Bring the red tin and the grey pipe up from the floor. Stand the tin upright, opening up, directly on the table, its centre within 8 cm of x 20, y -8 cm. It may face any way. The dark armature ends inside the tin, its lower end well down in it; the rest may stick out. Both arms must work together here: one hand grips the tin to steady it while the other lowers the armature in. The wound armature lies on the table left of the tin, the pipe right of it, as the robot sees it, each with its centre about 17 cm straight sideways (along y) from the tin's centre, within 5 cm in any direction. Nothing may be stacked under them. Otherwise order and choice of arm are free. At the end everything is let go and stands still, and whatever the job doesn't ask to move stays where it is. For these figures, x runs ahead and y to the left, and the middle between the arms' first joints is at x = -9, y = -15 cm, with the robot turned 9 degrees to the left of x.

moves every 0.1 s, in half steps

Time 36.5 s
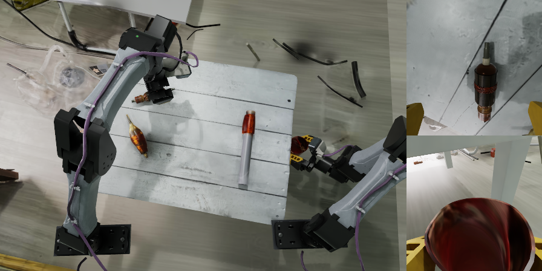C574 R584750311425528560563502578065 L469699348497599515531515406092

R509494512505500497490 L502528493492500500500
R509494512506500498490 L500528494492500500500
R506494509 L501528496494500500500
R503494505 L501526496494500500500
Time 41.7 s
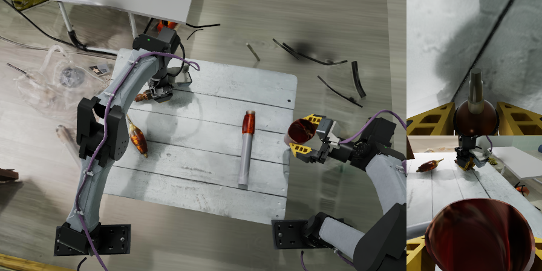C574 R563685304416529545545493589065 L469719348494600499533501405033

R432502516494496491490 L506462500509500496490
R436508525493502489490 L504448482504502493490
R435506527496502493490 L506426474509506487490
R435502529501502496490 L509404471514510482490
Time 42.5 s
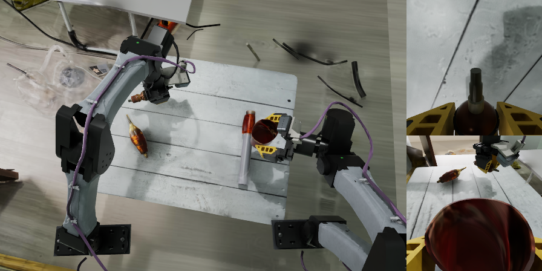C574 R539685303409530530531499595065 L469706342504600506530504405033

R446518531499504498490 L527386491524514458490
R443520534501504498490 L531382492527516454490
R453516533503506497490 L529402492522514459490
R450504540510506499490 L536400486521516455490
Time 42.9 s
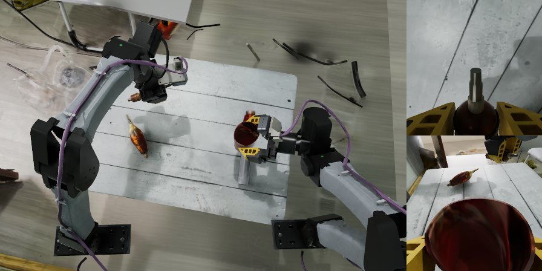C574 R528688302407530523525503597065 L472695340520597512527506404033

R445490550515506502490 L542398485522518451490
R451488550517508502490 L535412485519518456490
R442482555519506503490 L538400480520520449490
R437474560522506507490 L544388478522520443490
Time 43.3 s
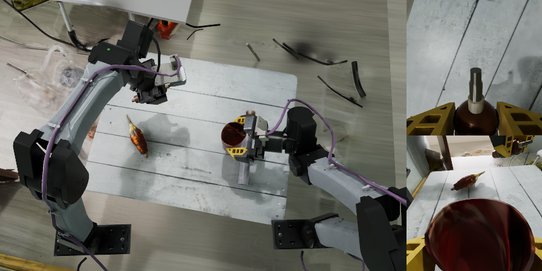C574 R519689302406529517519504598065 L475688336536592513523505403033

R426484557520504507490 L550378468523524436490
R424494551519504508490 L554368461523524432490
R430500549517506508490 L555364459521522428490
R434500548517506508490 L554364455516520426490
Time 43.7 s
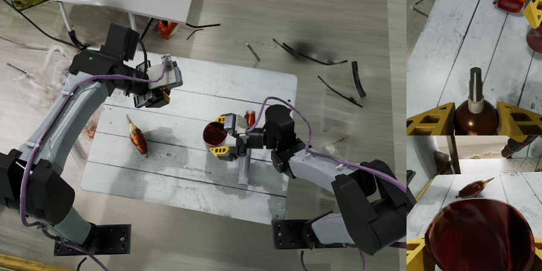C574 R507692303404526510512505599065 L480676329558580513518503402033

R457492549519510508490 L544388470513516441490
R459492548519512508490 L541390467511514439490
R458498546519512508490 L543384458508514436490
R463498547516512506490 L534398462508512444490
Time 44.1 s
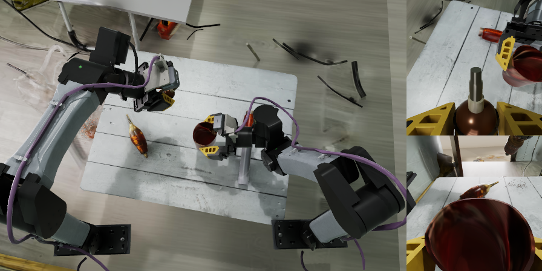C574 R500694303403524507509505600065 L484669324574567510515499401033

R464504545516510506490 L534382458511516439490
R464506545516510506490 L537370453514520434490
R470502545516512506490 L531386459512518443490
R473508540514512505490 L536384447514522443490
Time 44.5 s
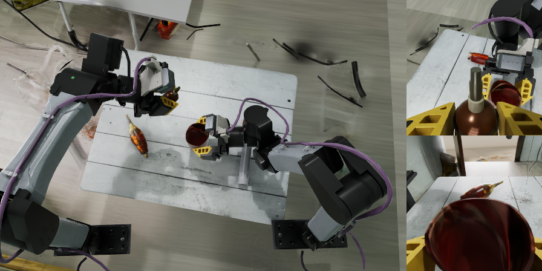C574 R496697303403524505506505600065 L487660319585552507511495401033

R475508540516512504490 L540382440513526441490
R476508542516512504490 L538392440512524445490
R479518539513512503490 L539390434514528443490
R481524538511514503490 L541386427515530440490
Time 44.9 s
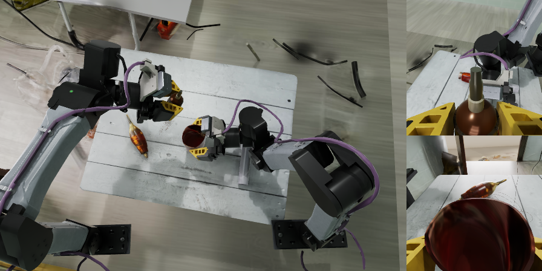C574 R493700303403524503504506600065 L491654313593537503506492400033

R485528539511514503490 L535396429516528442490
R487526538513514503490 L528404435517526446490
R490518540515514502490 L521422447520522451490
R490512542518514504490 L515438453522520457490
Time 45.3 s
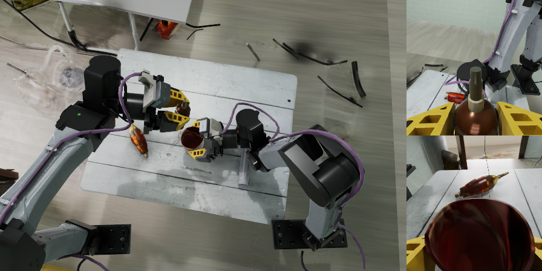C574 R492705303403524502504507600065 L495652307598520499501489401033

R494510539515514502490 L511470464522516465490
R495510536513514501490 L509492473522514472490
R497512534512514499490 L507490480523514477490
R498510525510510499490 L504502484522512482490
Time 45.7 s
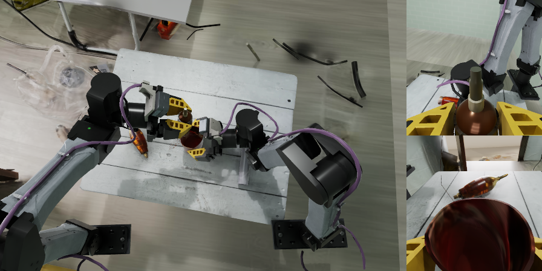C574 R492705304403523502504505600065 L496657305599512498499489401033

R498510517508506500490 L506514490521512484490
R499510513508502500490 L503528489517510487490
R499510513508502500490 L503514489516510490490
R499510513508504500490 L503502489518510489490
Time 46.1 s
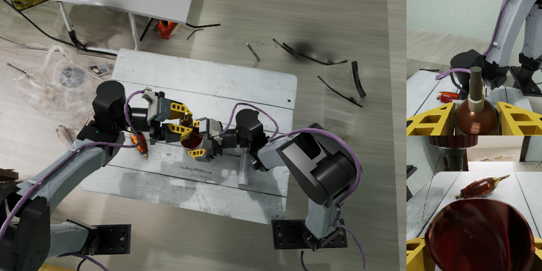C574 R492704303403522501502505600065 L496664305599511498499488401033

R500510516508506500490 L503494489520508489490
R498510517508506500490 L501500489520508489490
R498510517508506500490 L501506487516508492490
R499510519508506500490 L501500489516508492490
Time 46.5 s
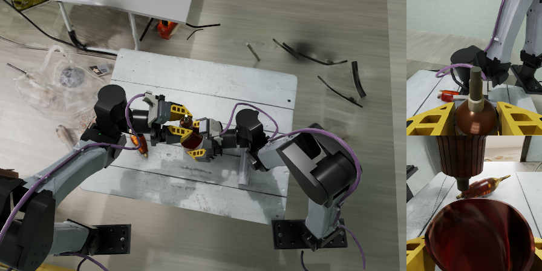C574 R492704303402522501502505600065 L496668305599510498499490401033

R499510519508506500490 L501486496519506493490
R499510519508506500490 L498478501519504493490
R499512519508508500490 L498474507521500494490
R499512519508508500490 L498474509521500494490
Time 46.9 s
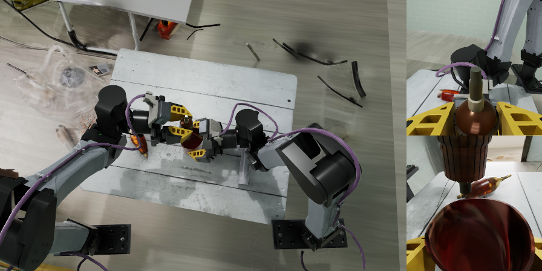C574 R492705303402522500501505600065 L496668305599510498499490401033

R499508521508508500490 L500474506519500495490
R499508519508508498490 L499472504519502495490
R499508519508508498490 L499472502519502493490
R499510519508508498490 L499470502519504493490
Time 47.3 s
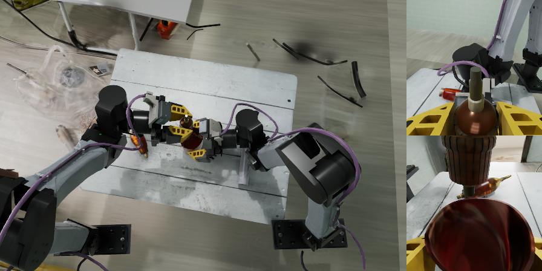C574 R492705303402522500501505600065 L496669305599511499500490401033

R499510519508508498490 L501470502519504493490
R499508519508508498490 L501468502519504493490
R499510519508508498490 L499470502519504493490
R499510519508508498490 L501470502519504493490
R499508521508508498490 L501470502519504493490
R499508519508508498490 L501470502519504493490
R499510519508508498490 L499470502519504493490
R499510519506508498490 L499468502519504493490
R499508519508508498490 L501470502519504493490
R506510500497504495490 L505496488525510491490
R514510482485500491490 L512520476530516490490
R514510482487500491490 L512550484529508492490
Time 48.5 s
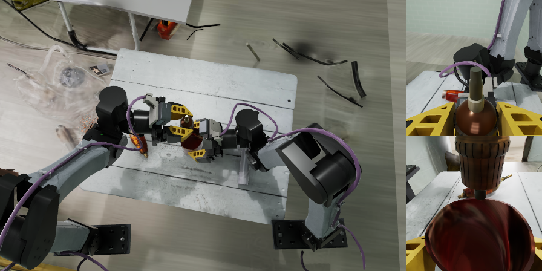C574 R492705302403522499501507600065 L497671305600510499500495400033

R512510484487502491490 L510572491522500496490
R501500504499504498490 L508572498514494496490
R494492516509504504490 L506562509511490495490
R494492516509504504490 L503552505511494493490
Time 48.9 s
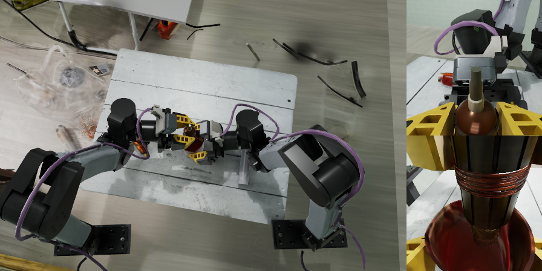C574 R493705301403523498500509600065 L498686305599512501502494400033

R494492516509504504490 L502548499508498492490
R494492516509504504490 L498548494507498494490
R494492516509504504490 L498538494509500494490
R494492516509504504490 L496556491496498501490
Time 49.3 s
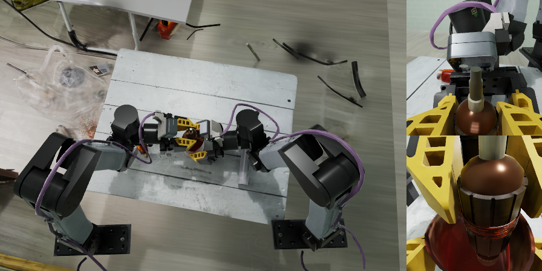C574 R493705301403523498500509600065 L498691305600508500500498400033

R493492514509504504490 L490586486482494509490
R493492512509502504490 L490590486473492513490
R493492512509502504490 L488588487469490514490
R493492512509502504490 L489588488465490517490
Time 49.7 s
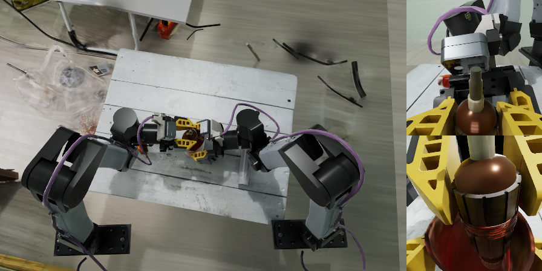C574 R493705301403523499501509600065 L498691304600505499498505400033

R492492510509502504490 L491558496476494512490
R492492510509502504490 L495530503487498507490
R492492510509502504490 L495524503487500505490
R492492510509502504490 L497526503487500505532
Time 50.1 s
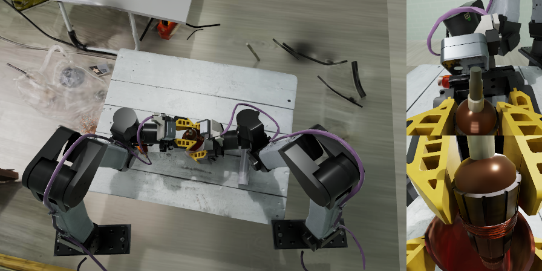C574 R493705301403523499501509600065 L498691304600505498498505400034

R492492510509502504490 L497526503487500505532
R492492510509502504490 L496528501487498507527
R495492512509502504490 L496524501491498504500
R497492513507504502490 L497522503493498504500
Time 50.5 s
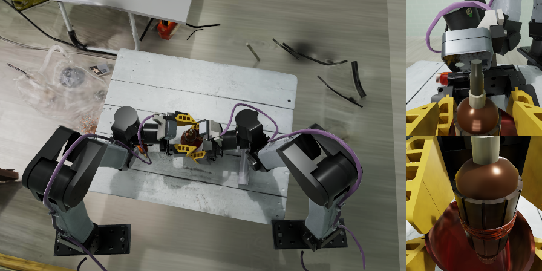C574 R492705301403523498500508600065 L498692304600506498497501400063

R499492513507504502490 L497520503495498503500
R499492511507504502490 L480532495489498507500
R499492511507504502490 L462544487484498510500
R499492511506504500528 L449548480476498512500
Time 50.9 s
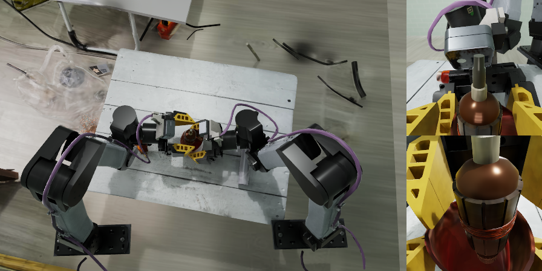C574 R492705301403522498500508600066 L496693305600507498498501400063

R499492511506504500529 L444550469469498514500
R499492511506504500525 L446534467472498511500
R504500507 L450518468477498508500
R526494506502500499500 L451496471485496504500
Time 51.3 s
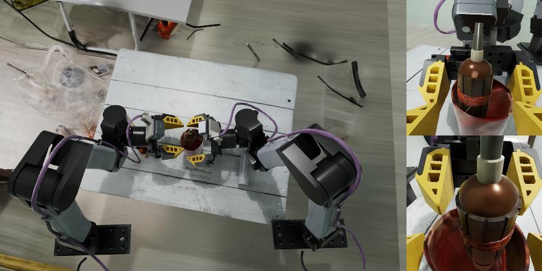C574 R491703302402521499499504600092 L489696304599511501502491400063

R545482505504496501500 L452476475490496501500
R563466502 L455468487494490502500
R578450498 L460472496493482506500
R579440486493498498500 L467480498487480507500
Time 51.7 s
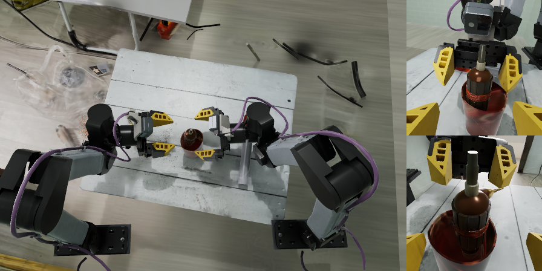C574 R498695306401517500499496600092 L483688305599511509510492401063

R574444476488496495500 L469488502479476508500
R555472473481496492500 L477500500479480506500
R544474478481498492500 L480504495476482504500
R535470483480498493500 L483500492476486502500
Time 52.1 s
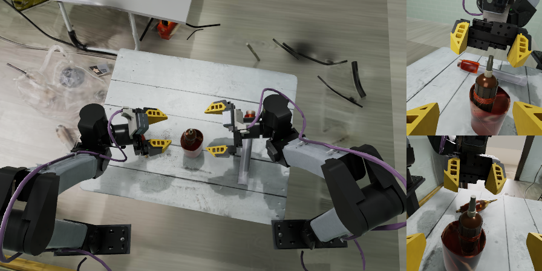C574 R504685305401515499498492600092 L480685307598513517518489402063

R532468488481500492500 L483496490480488501500
R528450495486500495500 L483490492484488502500
R524450496488500495500 L485494491484488502500
R521464494486500495500 L487498491486490502500
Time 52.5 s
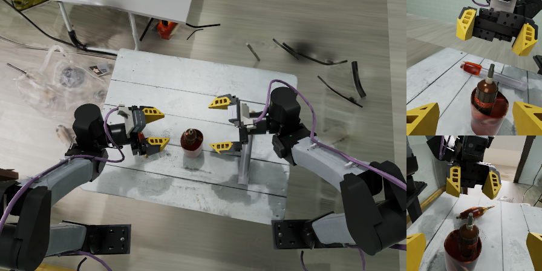C574 R506675306401514499498490600092 L479681307597514521523487403063

R518486491484500494500 L489506490486492502500
R516504490481500492500 L491514490486494502500
R515524486477502490500 L495502489496500499500
R514530482477504490500 L501488487505504497500
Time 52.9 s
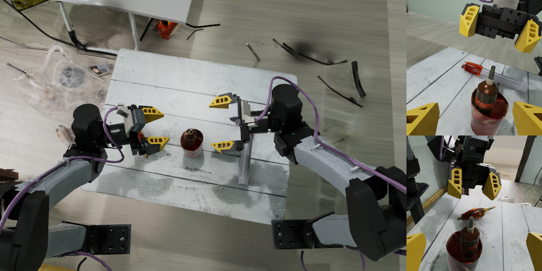C574 R507675306401516498497493600092 L479681307596515522524486404063

R513534480474506488500 L503478489511506495500
R513538480474508488500 L505472488515508494500
R515542479474510486500 L507468488515510494500
R513538480474508488500 L505472486513510495500
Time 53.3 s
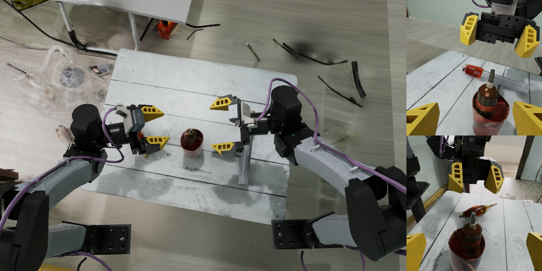C574 R507676305401517499498495600092 L479679307597513522523489403063

R512532484477508490500 L505470488513510495500
R513526486479508491500 L508466490517510495500
R513526486479508491500 L508462490519512495500
R513526486479506491500 L510458491521512494500
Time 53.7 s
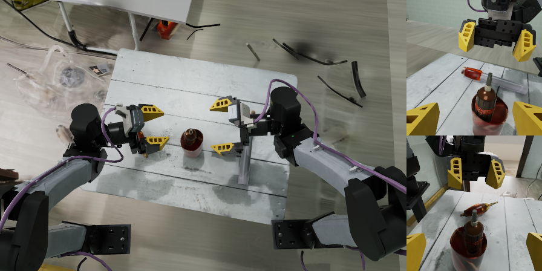C574 R507677305402518499498497600092 L479678307597512520522491403063

R513524486481506491500 L510464489519510495500
R513522486481506491500 L508472490515510496500
R513522486481506491500 L506476490512508497500
R513522486481506491500 L504478491512508497500
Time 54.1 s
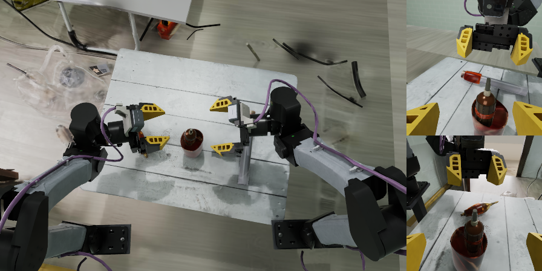C574 R507677305402518499499497600092 L480676307598510519519495402063

R513522486481506492500 L504480491510506497500
R513522486483506492500 L504480491510506497500
R512520489483506492500 L504480491510506497500
R510518489483506492500 L504480491510506497500
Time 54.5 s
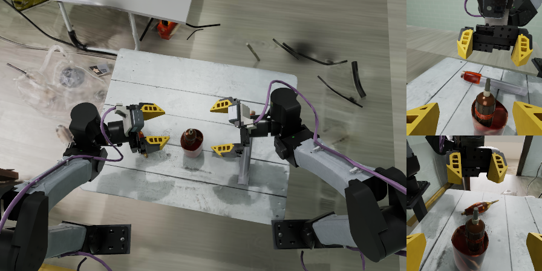C574 R507678304402518500499498600092 L480676307598510519519495402063

R510518489483504492500 L504480491510506497500
R510516489484504494500 L504480491510506497500
R510516489486504493500 L504480491510506497500
R510516489486504493500 L502484493510506497500
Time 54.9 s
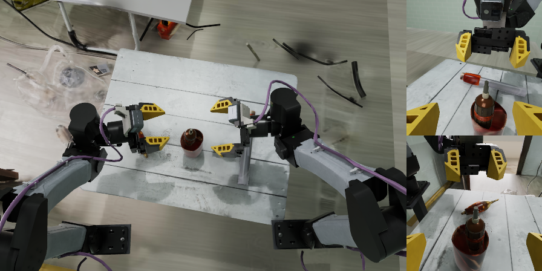C574 R508678304402519500499499600092 L480674306598509518518497402063

R510516489486504493500 L503490495506504498500
R510516489486504493500 L501496498
R510516489486504493500
R510516489486504493500
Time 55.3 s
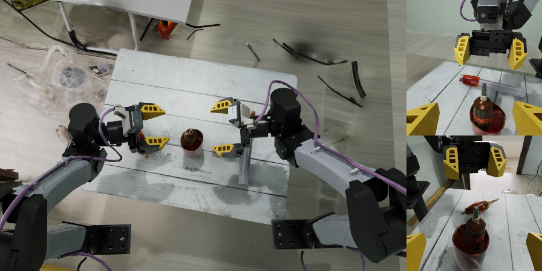C574 R508678304402519500500500600092 L480673306598508517517498401063

R510514491486504495500
R507514494489502497500
R505510497493502498500
R504506499
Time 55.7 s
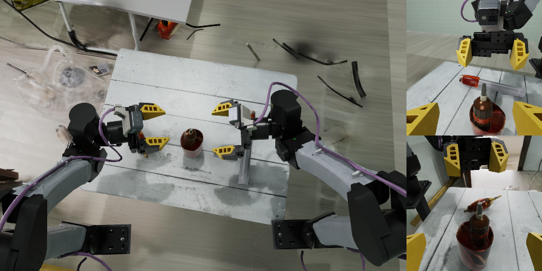C574 R508679303402521500500503600092 L480673306598508516517498401063

R504506499
R502504501
R502504501
R502504501
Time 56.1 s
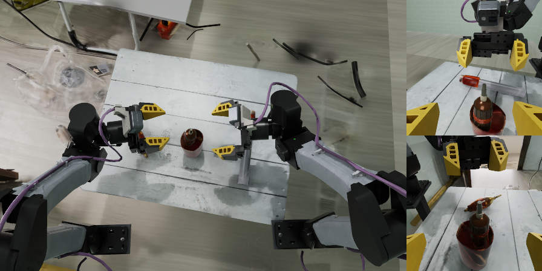C574 R508679303402521500501503600092 L480673306598508516517498401063

R502504501
R502504501
R502504499
R502504499
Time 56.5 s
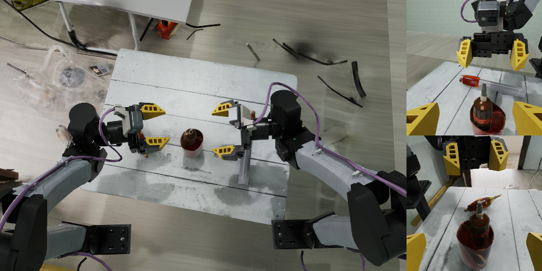C574 R508680303402521500501504600092 L480673306598508516517498401063

hold
hold
hold
hold
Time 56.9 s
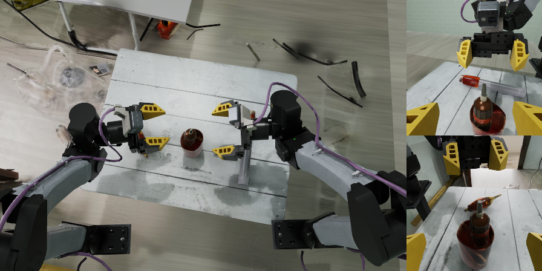C574 R508680303402521500501504600092 L480673306598508516517498401063

done
